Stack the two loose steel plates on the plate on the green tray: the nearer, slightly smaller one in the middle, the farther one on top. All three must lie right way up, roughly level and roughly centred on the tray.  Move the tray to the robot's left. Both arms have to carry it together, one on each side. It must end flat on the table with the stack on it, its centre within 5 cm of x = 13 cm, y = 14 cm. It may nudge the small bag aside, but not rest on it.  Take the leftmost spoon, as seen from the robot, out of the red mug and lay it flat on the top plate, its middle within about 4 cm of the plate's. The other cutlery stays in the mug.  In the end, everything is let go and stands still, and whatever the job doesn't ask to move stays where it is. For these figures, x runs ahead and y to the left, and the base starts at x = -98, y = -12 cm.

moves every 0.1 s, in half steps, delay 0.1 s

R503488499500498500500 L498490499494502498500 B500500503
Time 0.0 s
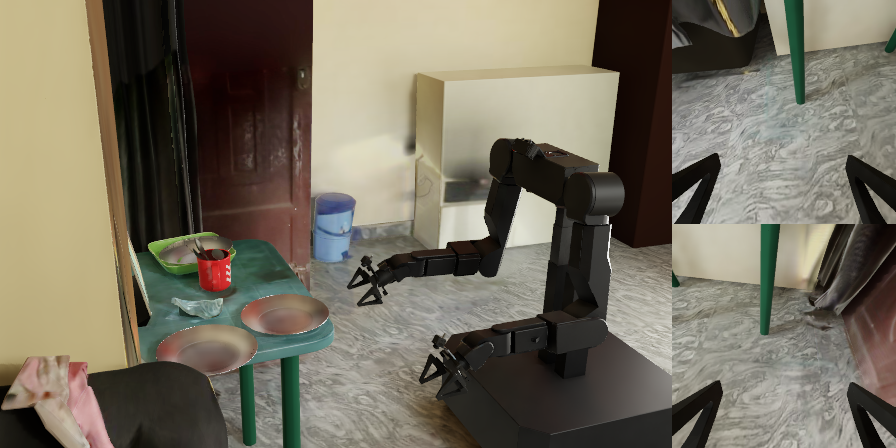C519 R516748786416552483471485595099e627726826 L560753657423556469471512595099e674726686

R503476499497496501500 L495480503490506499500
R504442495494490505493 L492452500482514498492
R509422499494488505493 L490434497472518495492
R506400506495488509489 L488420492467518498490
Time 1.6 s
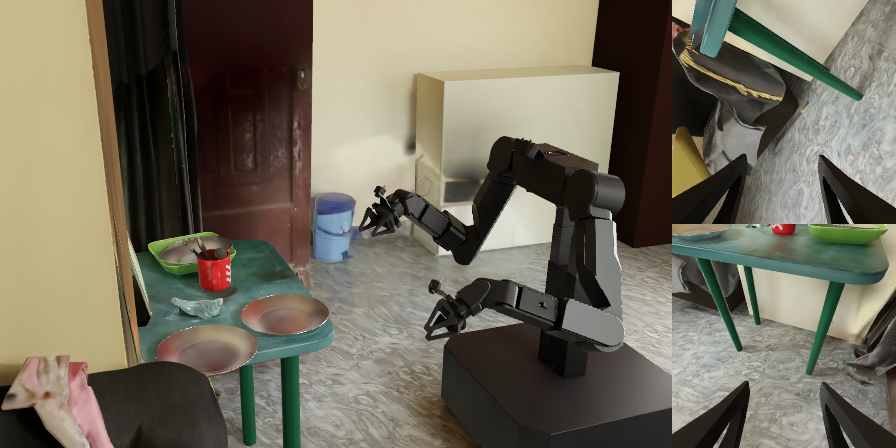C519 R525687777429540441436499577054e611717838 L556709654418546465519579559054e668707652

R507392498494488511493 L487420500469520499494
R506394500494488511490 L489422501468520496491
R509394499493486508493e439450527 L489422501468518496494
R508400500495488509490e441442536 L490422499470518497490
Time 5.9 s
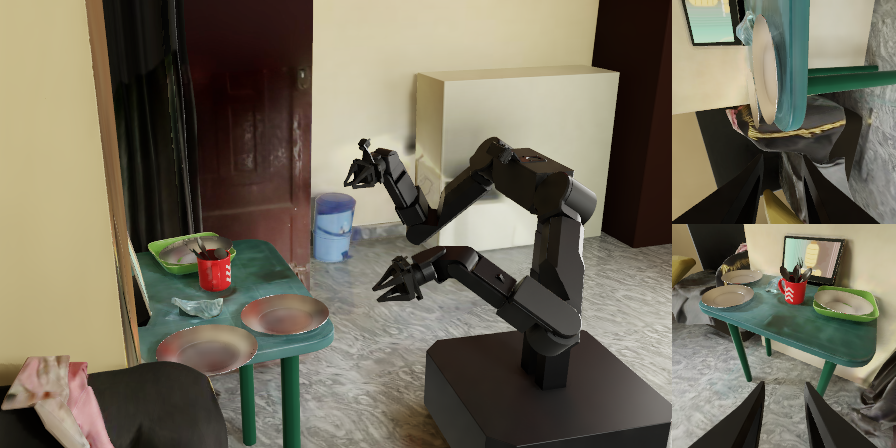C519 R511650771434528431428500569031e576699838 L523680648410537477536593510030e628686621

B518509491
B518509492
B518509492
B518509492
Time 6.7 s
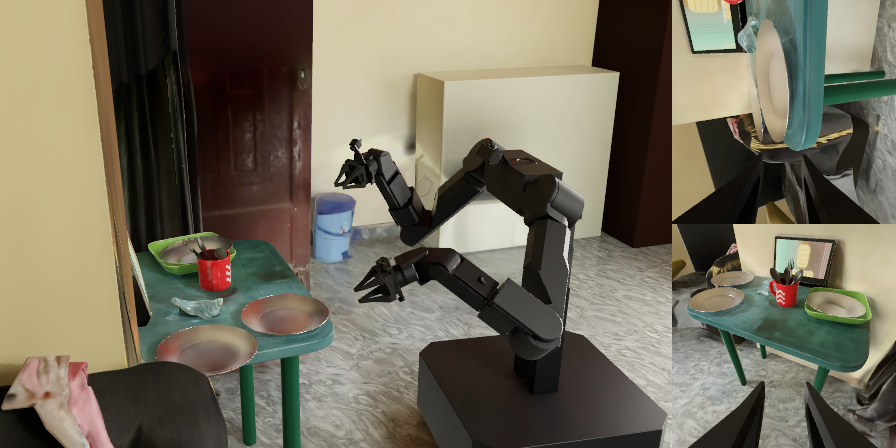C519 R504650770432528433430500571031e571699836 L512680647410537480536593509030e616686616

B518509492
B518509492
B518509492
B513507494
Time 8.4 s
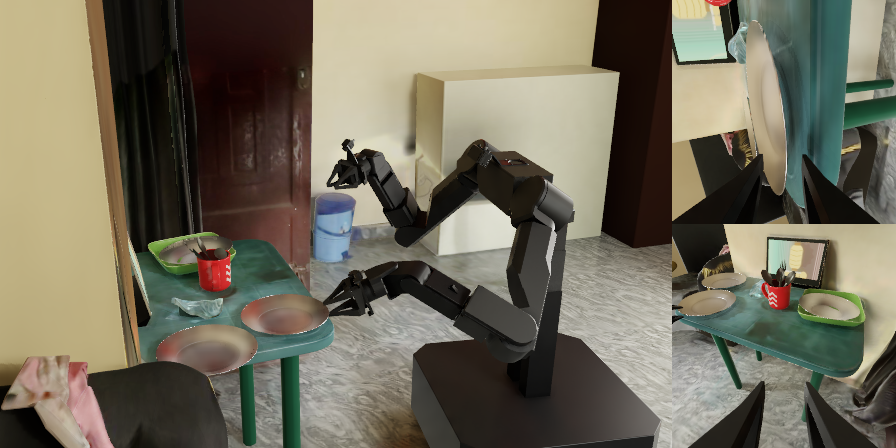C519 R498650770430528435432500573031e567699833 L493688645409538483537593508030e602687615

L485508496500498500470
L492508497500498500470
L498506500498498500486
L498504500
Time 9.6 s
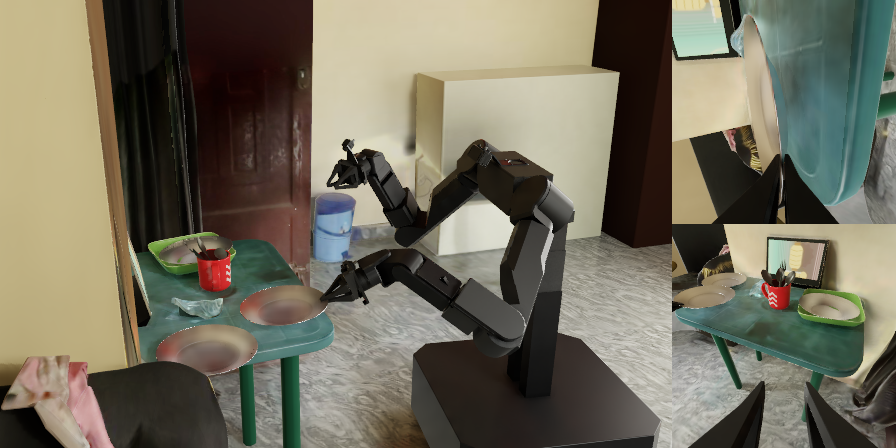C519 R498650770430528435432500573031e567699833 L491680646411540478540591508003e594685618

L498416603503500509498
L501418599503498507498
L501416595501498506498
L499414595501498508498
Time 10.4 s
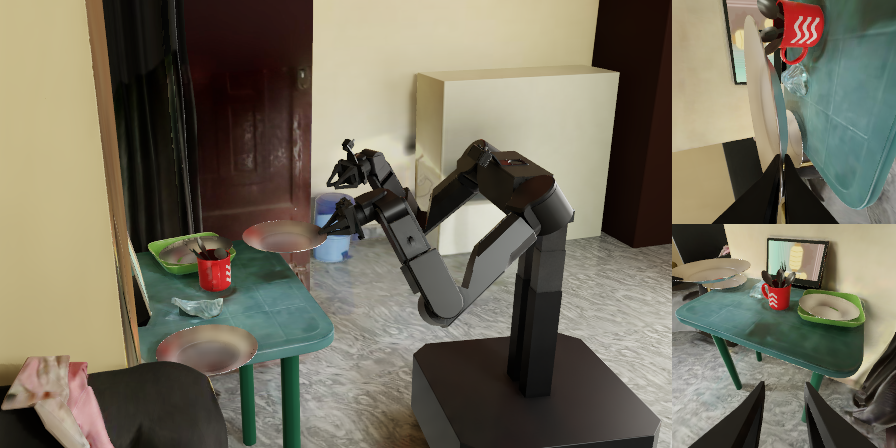C519 R498650770430527434432499573031e568699833 L490654682411535472533594512003e564685648

R497492504499502494500e490492498 L504444523e455566774
R496468499497500506500 L506466554525506496498e465534711
R498496502 L505490533518506501498
L504498464498492502498
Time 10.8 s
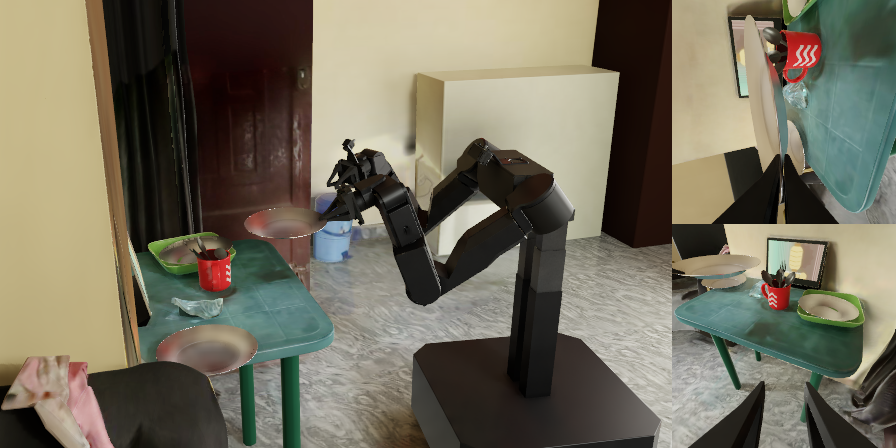C519 R498650770429528435432499573031e568698834 L490648691411537475535593512003e559693683

L504498470498492502498
L503496492
L503496494
L503498496
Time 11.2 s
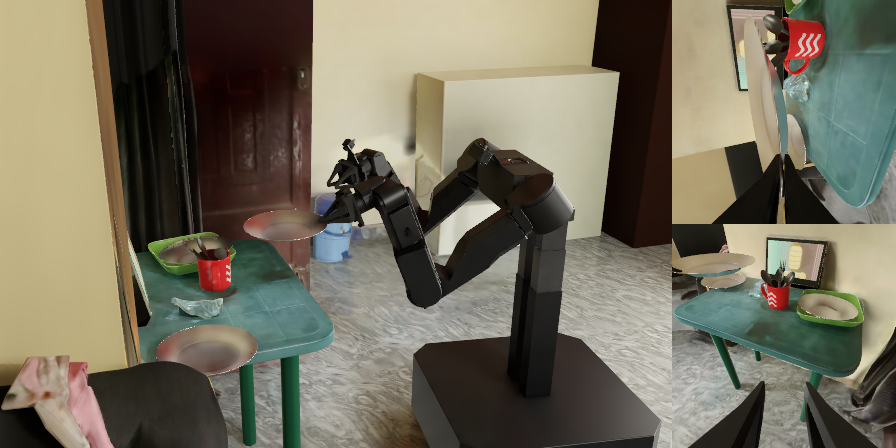C519 R498650770429528435432499573031e569698834 L490648687411536471534593512003e559693680

hold
hold
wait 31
L486498498500504500498
L474496496500508500498
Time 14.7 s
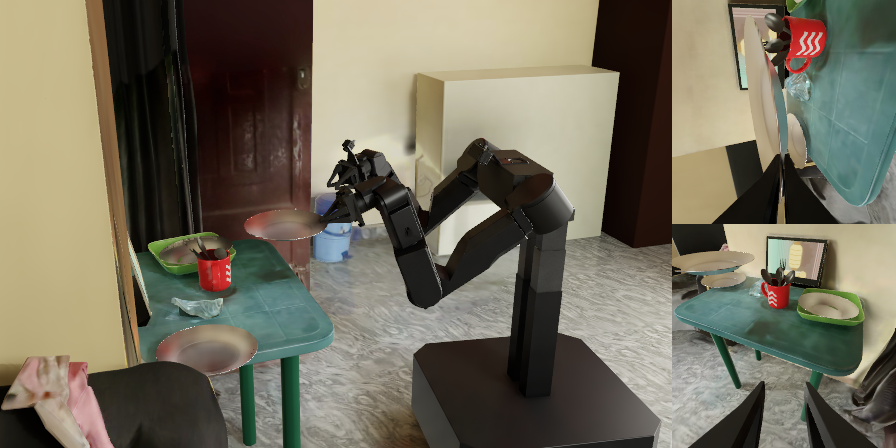C519 R498650770430528435432499573031e569699834 L490648687411535472533593512003e559693678

L461500488496506497498
L455494489498506498498
L460490494496506497498
L469492493498504500498e492466448
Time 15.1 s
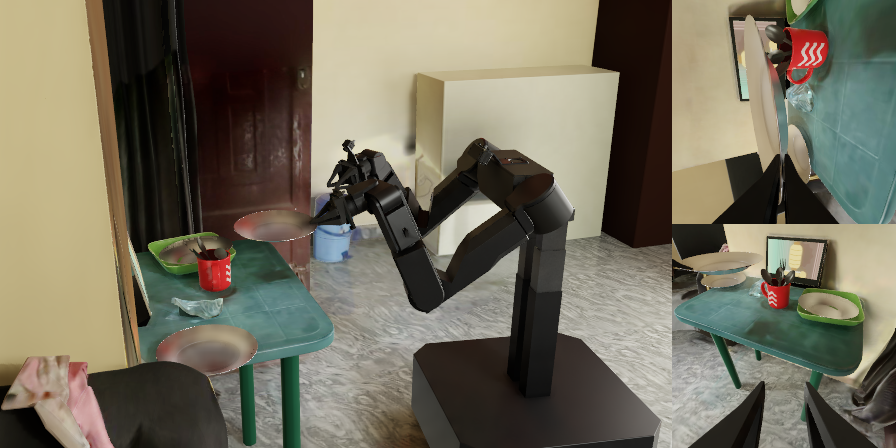C519 R498650770430528435432499573031e569699834 L484649686409536477534593510003e559690669

L472494496500506500498e495470451
L479496491496504497498
L483490495
L482488501500504500498
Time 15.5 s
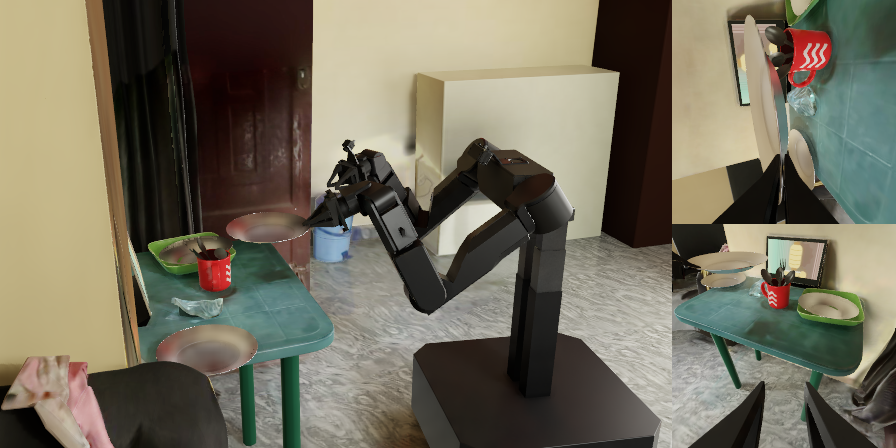C519 R498650770430528435432499573031e569699834 L479649685409536480535593509003e558686662

L480490499e494474475
L481490491498500500498
L485492492
L490490500
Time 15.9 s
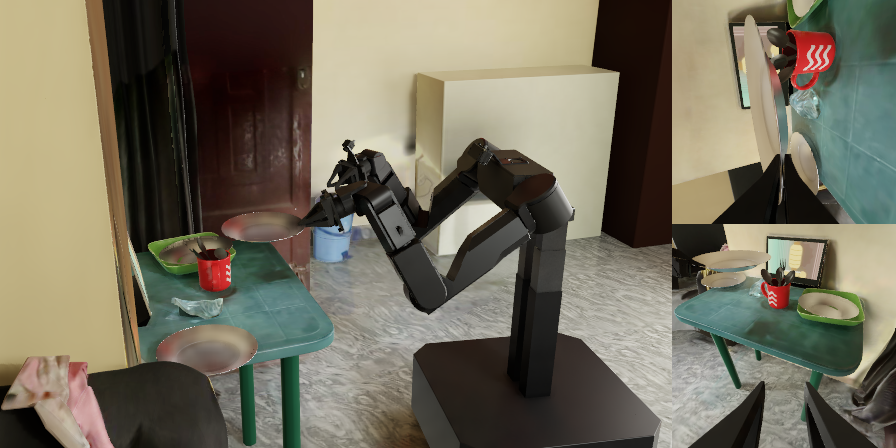C519 R498650770430528435432499573031e569699834 L477649685409536481535593507003e558684658

L494490501
L496488499
L496488499
L496488499
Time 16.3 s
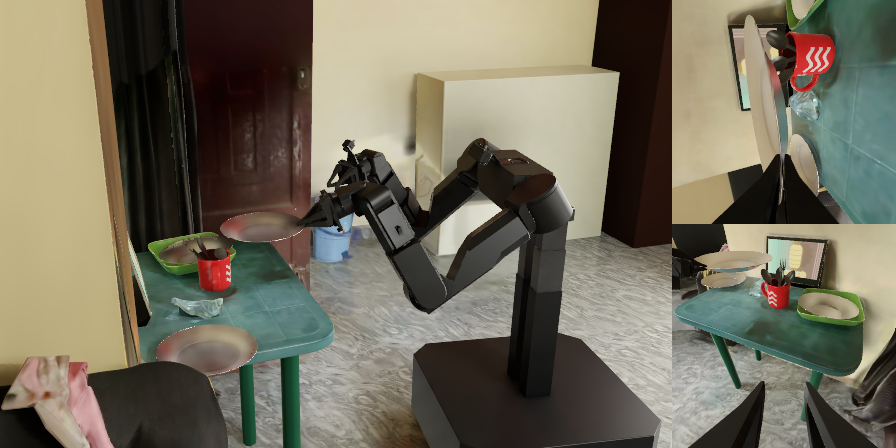C519 R498650770430528435432499573031e569699834 L476649685409536481535593507003e558683658

L496490499
L498496500
hold
hold
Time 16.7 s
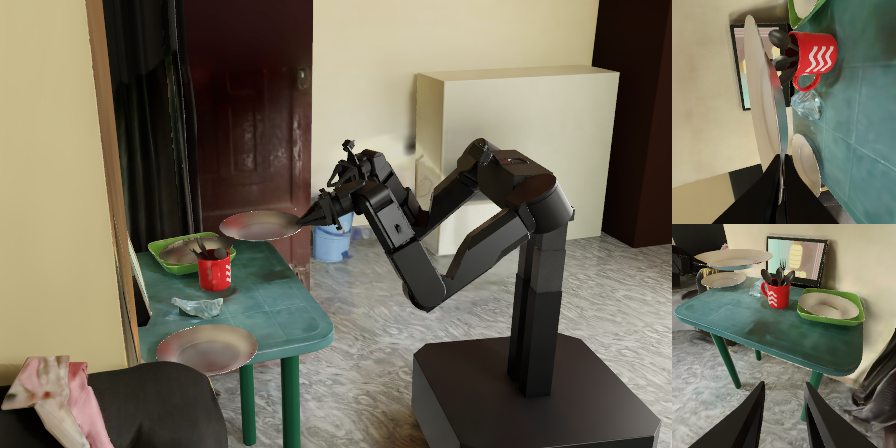C519 R498650770430528435432499573031e569699834 L476648685409536481535593507003e557682657

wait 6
Le502482472
Le504466448
L500498488494498499498e508456434
L499500494e508452434
Le508444436
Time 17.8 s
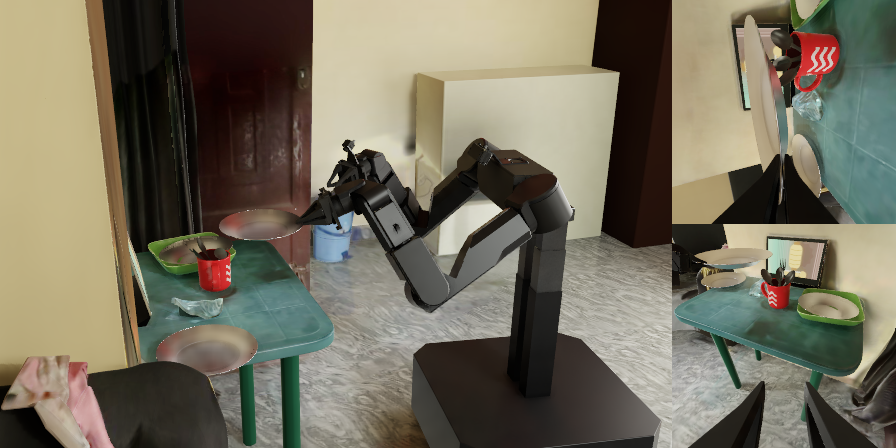C519 R498650770430528435432499573031e569699834 L475647684408535481534594508003e558677650

L502504502e510436433
L502504488e513430431
L502506488e512424433
L501508494e511420439
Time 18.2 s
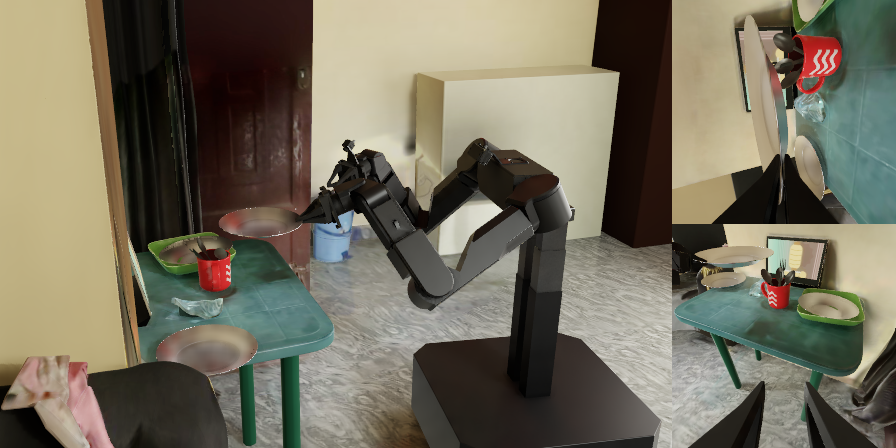C519 R498650770430528435432499573031e569699834 L475647685408535482534594507003e559668641

L501508496e512414445
L501506492e512410449
L502504488e513408453
L502506488e514406460
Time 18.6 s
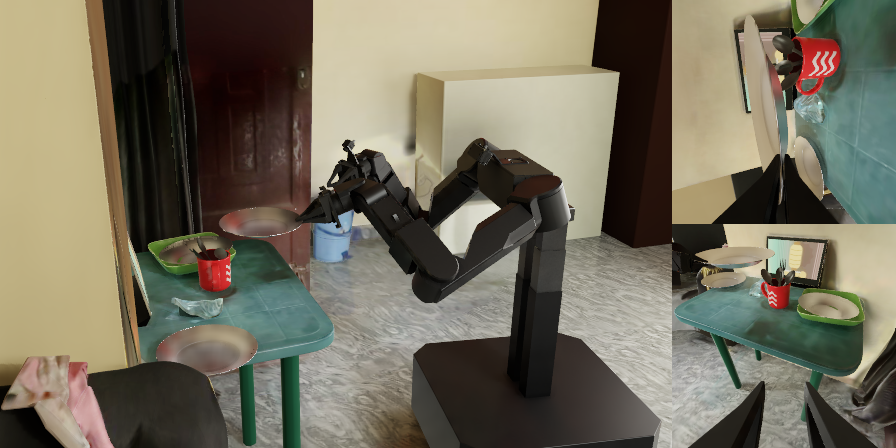C519 R498650770430528435432499573031e569699834 L475647686408535482534594507003e560655633

L501504492e513402468
L501504492e512414476
L502504490
L503506492
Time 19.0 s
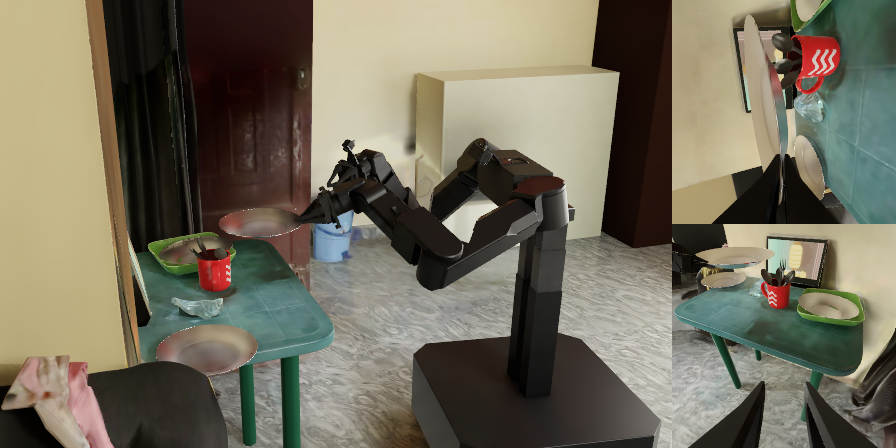C519 R498650770430528435432499573031e569699834 L475647686408535482535594506003e561644629

L503502496
L502496498
L500494498
hold
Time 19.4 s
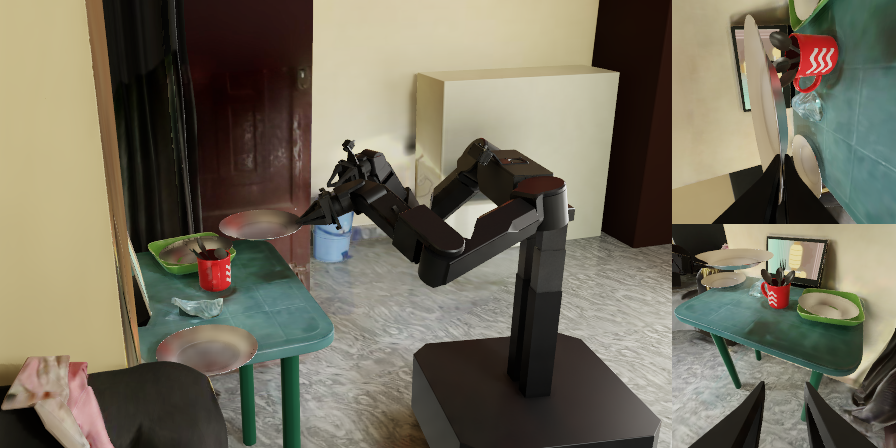C519 R498650770430528435432499573031e569699834 L475648685408536482535593507003e561641628

hold
hold
L500496500
L500496500
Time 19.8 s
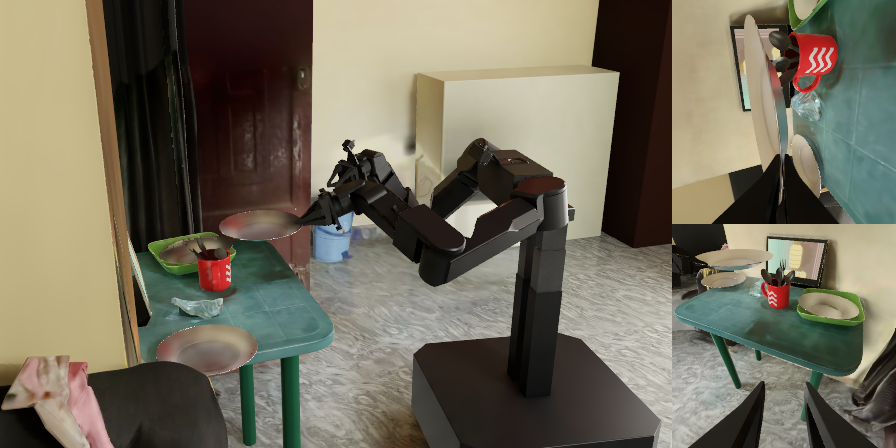C519 R498650770430528435432499573031e569699834 L475648685409536482535593507003e561640628

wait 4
B505503495
B508507490
B512510485
B515512483
B515513481
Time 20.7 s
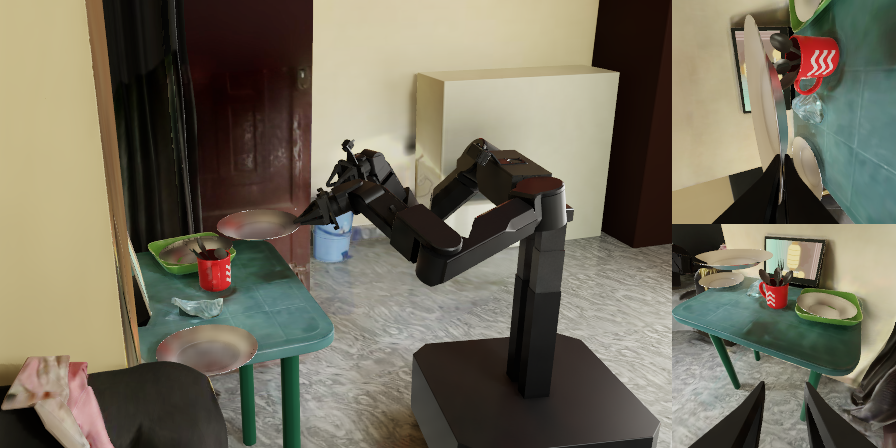C519 R498650771429528436433499574031e569699833 L473648686408536483535593507003e559640628

B515514481
B515514481
B515514481
B515514482
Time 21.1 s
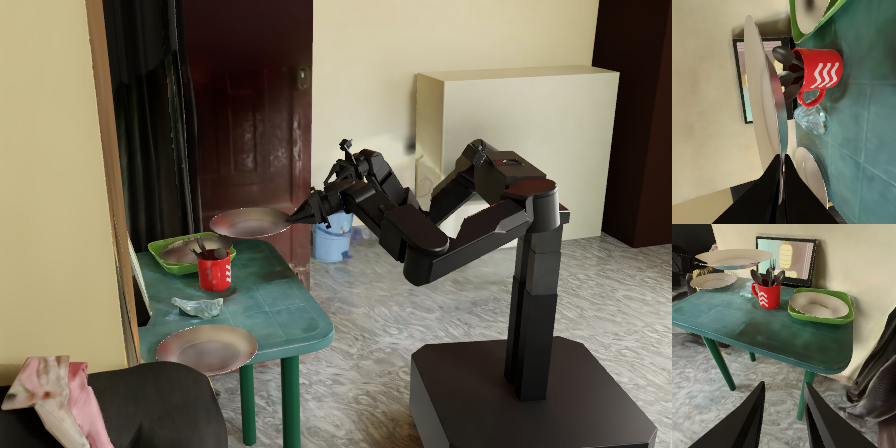C519 R496650773426528439436499577031e569699833 L468648689408536486535593506003e551640627

B515513482
B515513482
B515513481
B515514481
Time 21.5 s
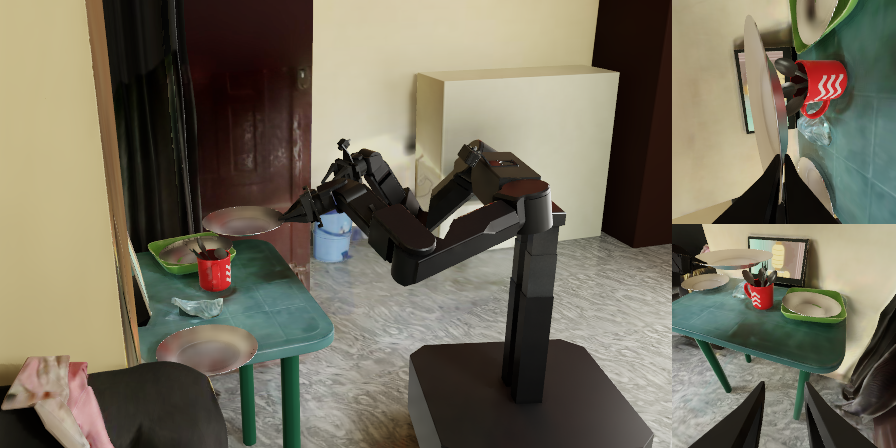C519 R494650775424528441439499579031e569699832 L463648692407536489536593504003e544640627

B515514481
B515514481
B515514481
B515514482
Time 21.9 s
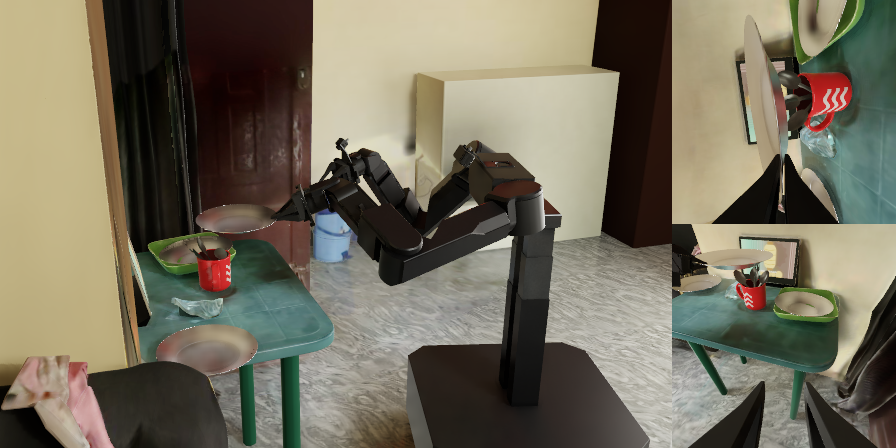C519 R492650777422528444442499581031e570699831 L458648695407536493536593503003e537640628

B515513482
B515513482
B515513481
B515514481
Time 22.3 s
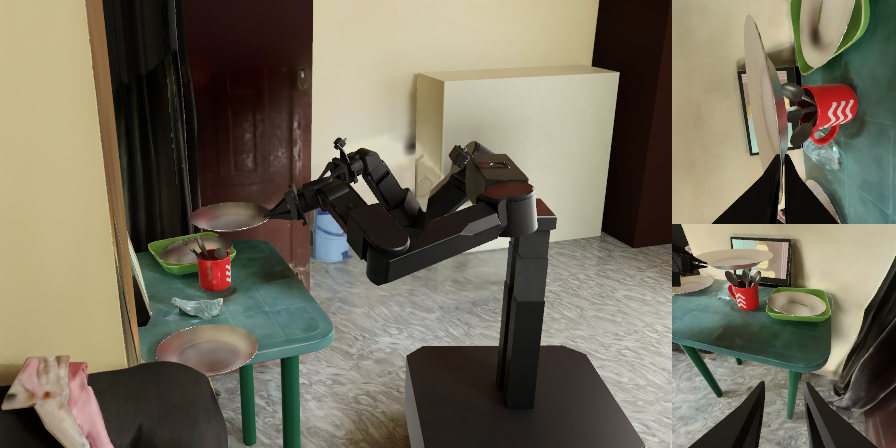C519 R490650779420528447445499583031e570699831 L454648698407536496536593502003e530640628

B515514481
B515514481
B515514482
B515514482
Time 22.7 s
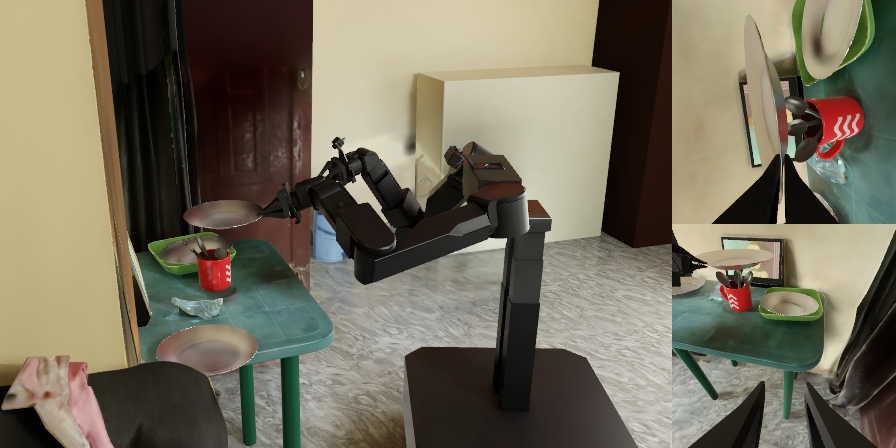C519 R489650782418528450448499585031e570699830 L449648702407536500536593500003e522640629

B515514482
B515513481
B515513481
B515513481
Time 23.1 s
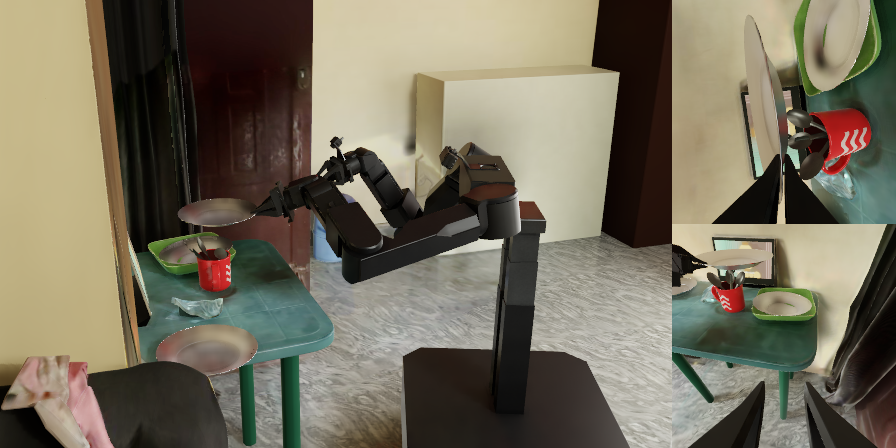C519 R487650784416528453451499587031e570699829 L445648706407536503536593499003e515640630

B515514481
B515514481
B515514481
B515514482
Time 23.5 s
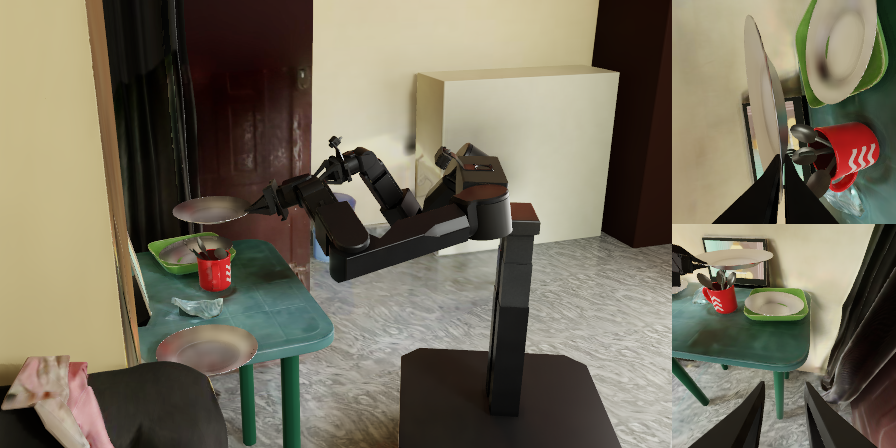C519 R485650786415528456454499589031e570699828 L440648710407536507536593498003e508640632

B515514482
B515514482
B515514481
B515514481
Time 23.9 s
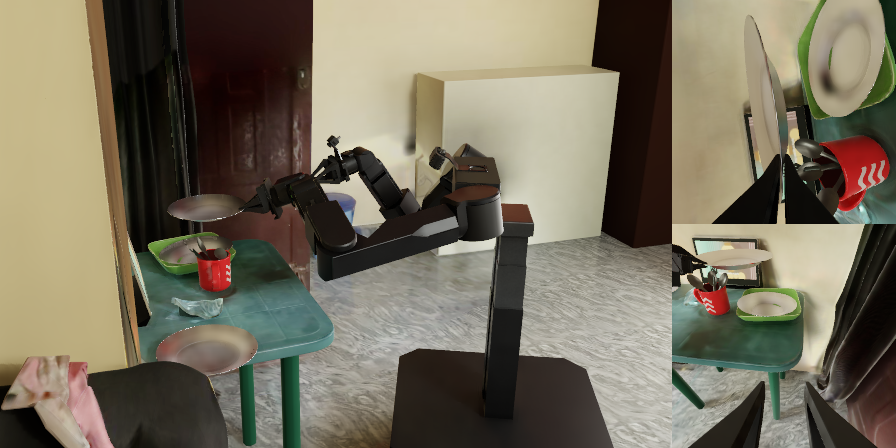C519 R484650788413528459457499590031e570699828 L436648714407536510536593496003e501640633

B515513481
B514513481
B514513481
B514514482
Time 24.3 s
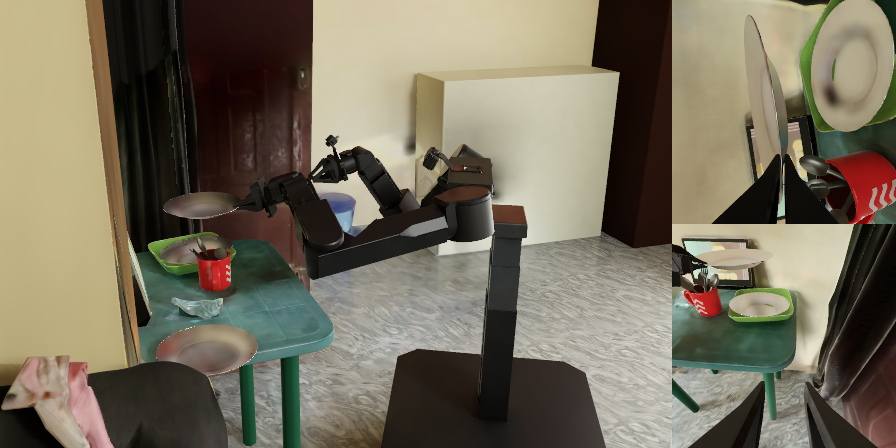C519 R483650791412528463461499592031e570699827 L432648718408536514536593495003e494640636

B515514482
B515514482
B515514481
B515514481
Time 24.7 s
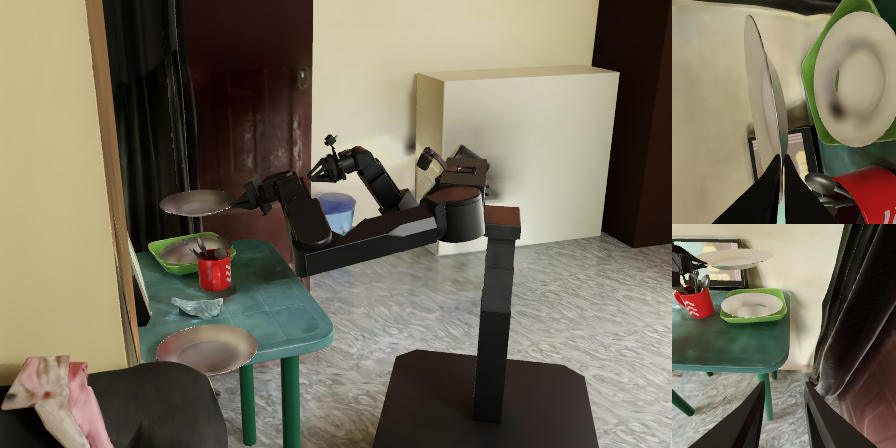C519 R481650794410528466464499593031e570699826 L428648723408536517535593494003e487640638

B515514481
B515513481
B511510487
B507507492
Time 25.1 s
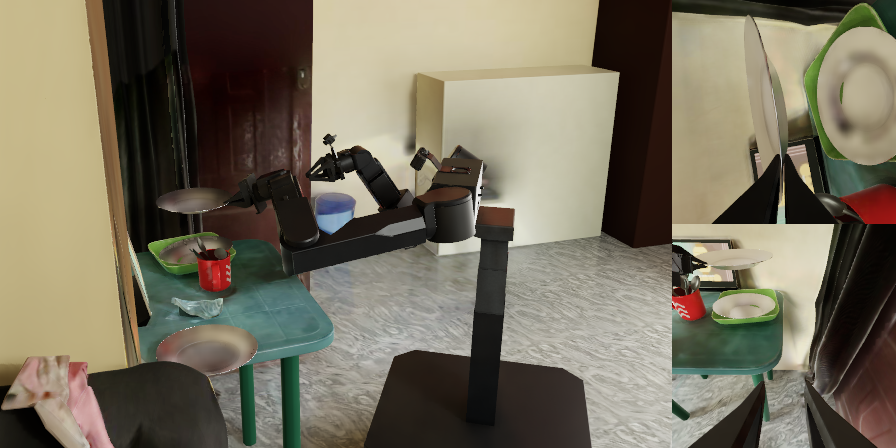C519 R480650796409528469468499595031e570699825 L424648727409536520535593492003e480640640

B503504496
hold
hold
hold
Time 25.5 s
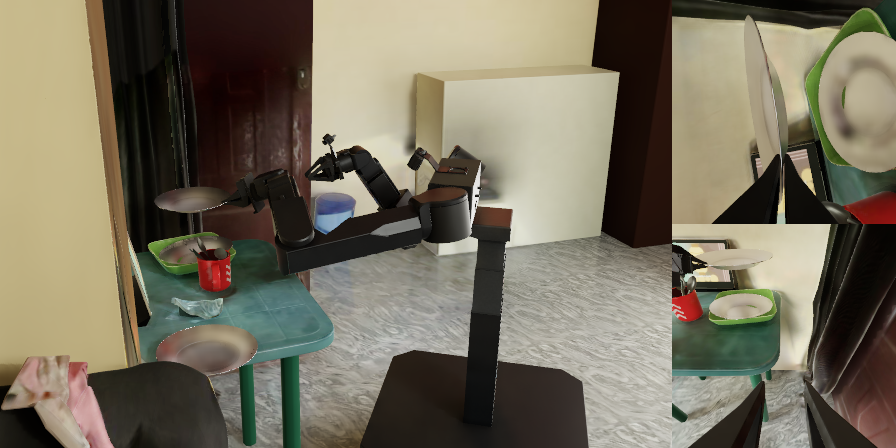C519 R480650797409528470469499595031e570699825 L423648729409536521535593492003e478640641

L498512499
L497528497499502498498
L494558493498502494498
L490582486498498492498
L491584484495498491498
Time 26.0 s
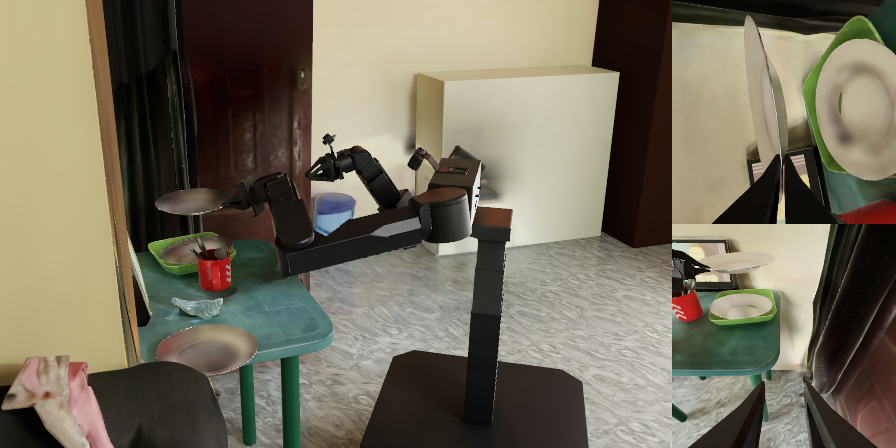C519 R480650797409528470469499595031e570699825 L423652729410536524535593493003e478642641

L490580486495498491498
L485578483498496492498
L484574480498496492498
L488572480496496493498
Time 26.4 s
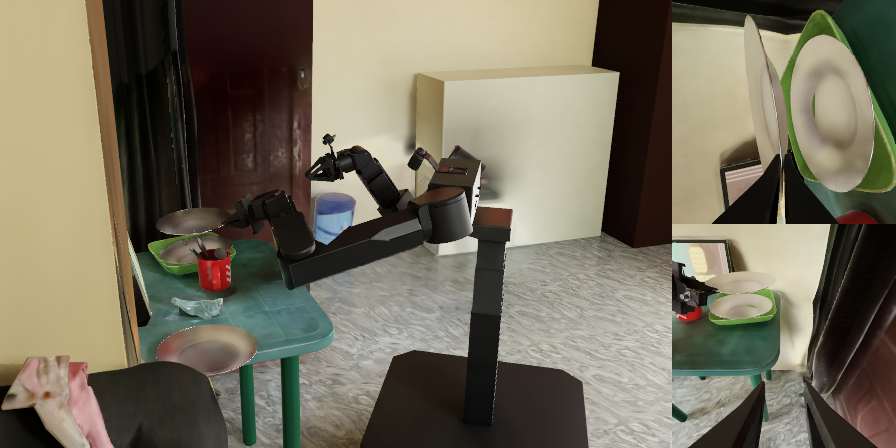C519 R480650797409528470469499595031e570699825 L422666729412540524539592491003e479648640

L489562482496496495498
L492548488
L494540487
L493524490495498491514
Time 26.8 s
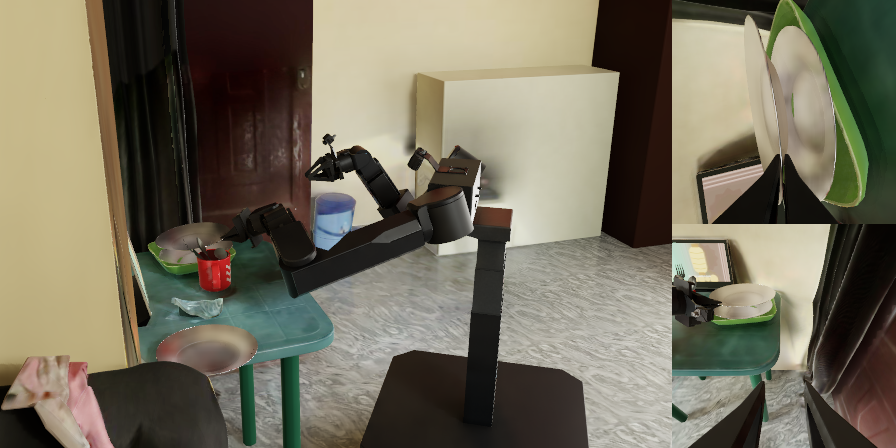C519 R480650797409528470469499595031e570699825 L421675728412542524541591491003e479652639

L491514492493498483508
L488502493493496475515
L484488494494496471508
L491480498496496478507
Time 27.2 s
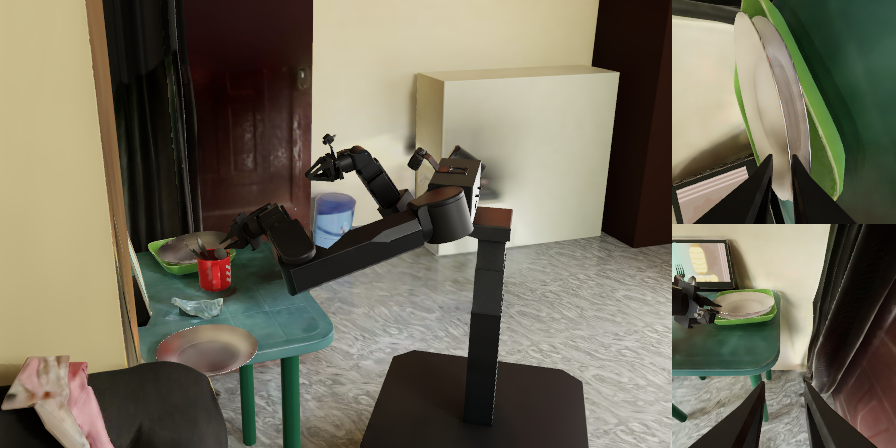C519 R480650797409528470469499595031e570699825 L421679726420557521555582486017e479650640

L503486495496496485500
L527492492496498487500
L540482489498498492500
L552462492
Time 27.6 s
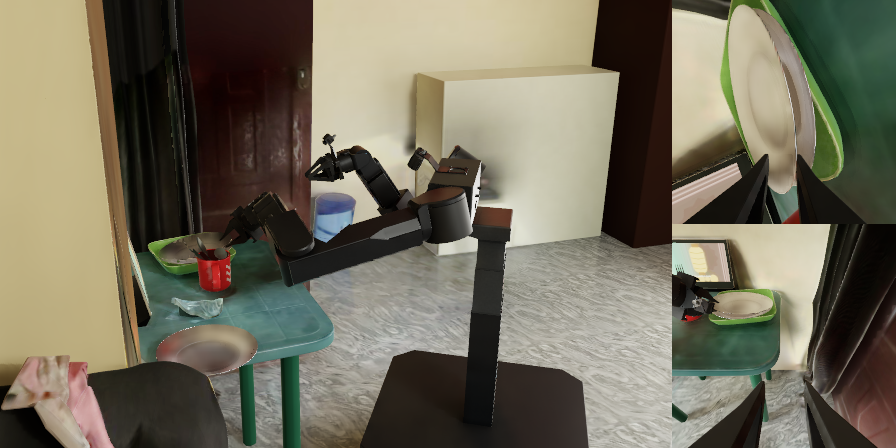C519 R480650797409528470469499595031e570699825 L424676725427566517565575485021e478646641

L551450488
L536446488503502503505e506456476
L527448494502502501505e503446480
L512468490
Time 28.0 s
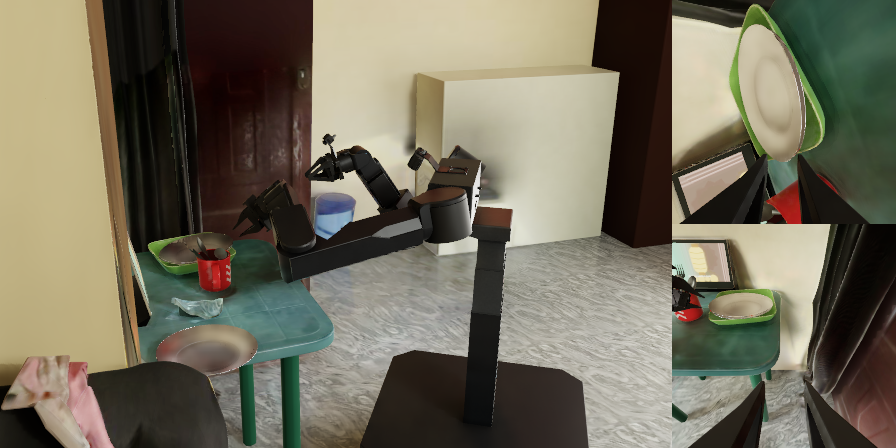C519 R480650797409528470469499595031e570699825 L433667724428566518565575486024e479642638

L505494495
L503514495
L500516494
L500514494
L500514494
L500512494
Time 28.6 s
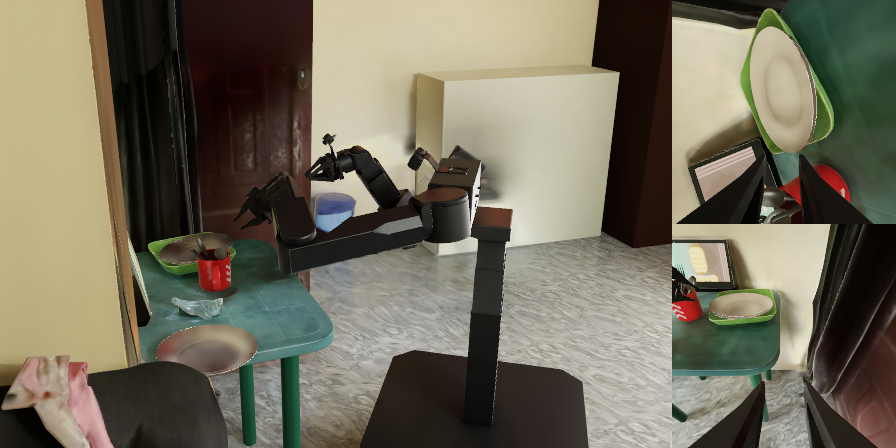C519 R480650797409528470469499595031e570699825 L434663724427565519564576485025e479638637

L501508498
hold
hold
hold
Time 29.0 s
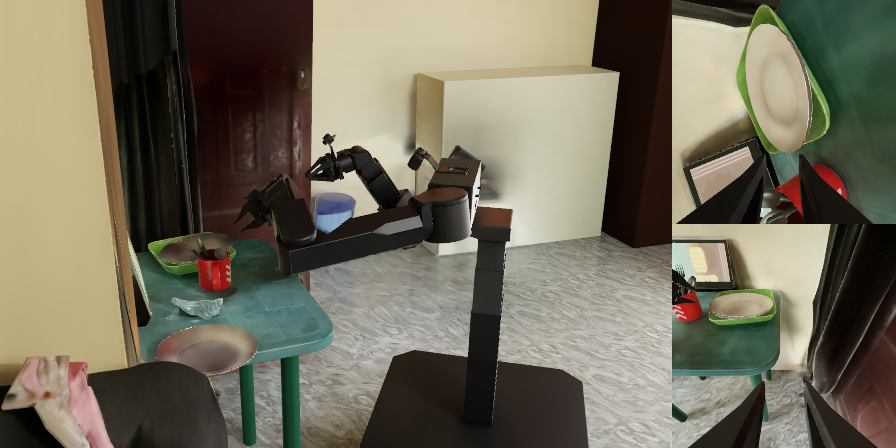C519 R480650797409528470469499595031e570699825 L434664723427566518564575485025e479638636

L507500481501500502500
L512498463501502504500
L518498441502500506500
L522494431502500508500e532478429
L527492434502502508500e535474427
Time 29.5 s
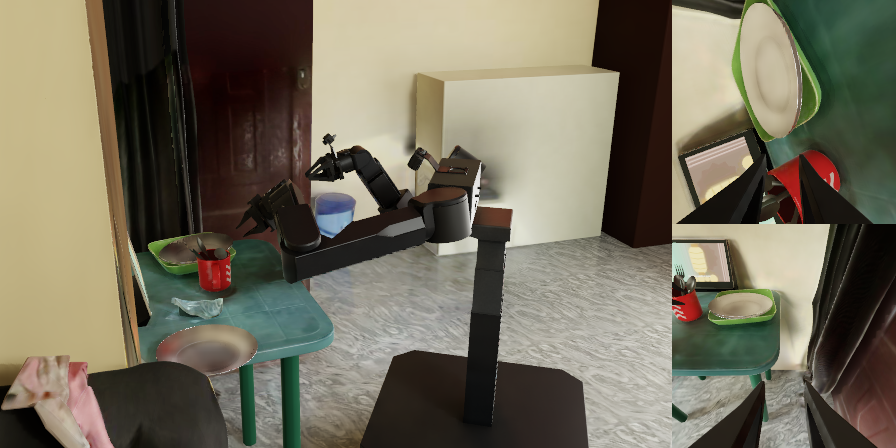C519 R480650797409528470469499595031e570699825 L437666715426565519563576486025e482639629

L518488453498502507500
L516482462502502506500
L520482453502502508500
L522486429503500510500
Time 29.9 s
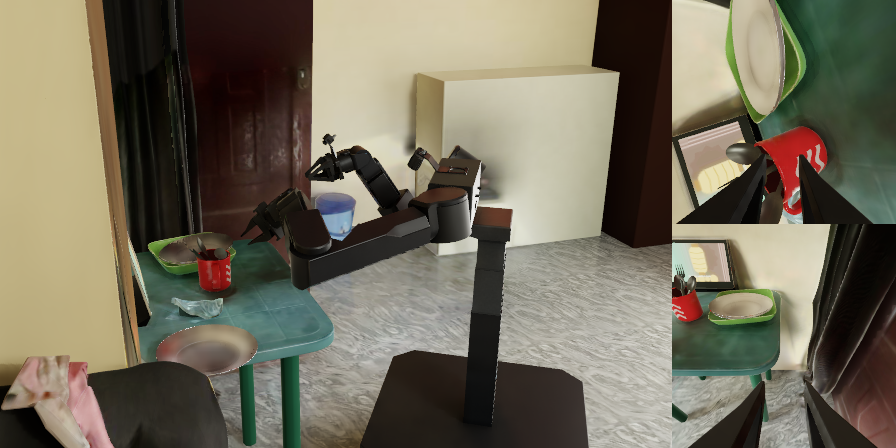C519 R480650797409528470469499595031e570699825 L441666704425563519561578485025e488637617

L515490450504500507500
L518498455e535484457
L522496452502502506500e542482451
L522494425498498509500
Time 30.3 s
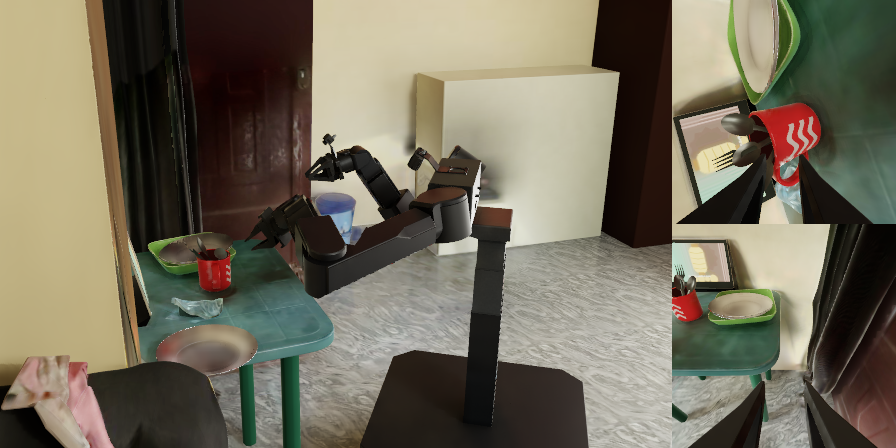C519 R480650797409528470469499595031e570699825 L444667693423560521559580486025e496636606

L513490451502500506500
L515494456502500506500
L519498449502502506500
L525502426502498506500
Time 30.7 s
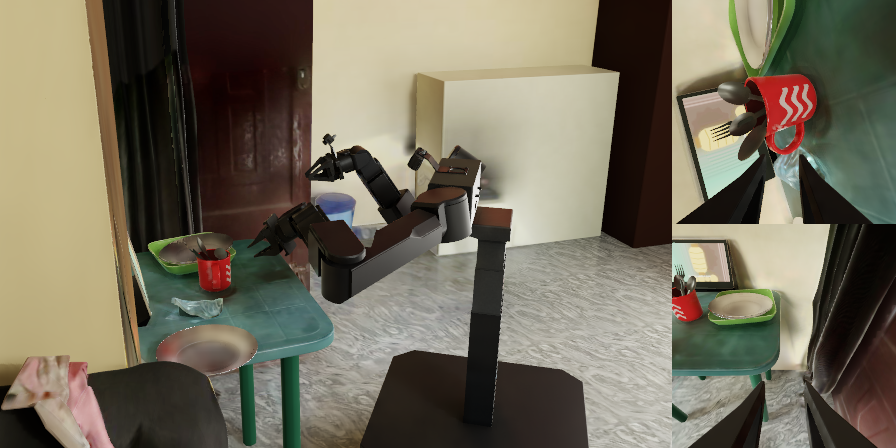C519 R480650797409528470469499595031e570699825 L447667682420557521555582486025e506634597

L514496446502496506500
L517500458501500504505
L518498453502504506505
L522502425499498504500
